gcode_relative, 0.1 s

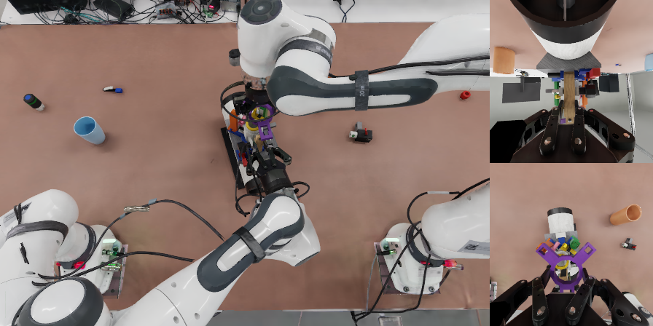R 325 -31 328, 0 -5 -100, 19 -98 5, 69. L 266 -30 252, 93 27 -24, -28 96 0, 24. Camera -87 14 1038, 35 0 -94, -1 -100 0

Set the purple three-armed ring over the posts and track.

T1 G91 G1 X-0.8 Y1.5 Z-2.2 A0.5 B0.2 C0.4 S28.9
T2 G91 G1 X0.0 Y0.0 Z0.0 A0.0 B0.0 C0.0 S0.0
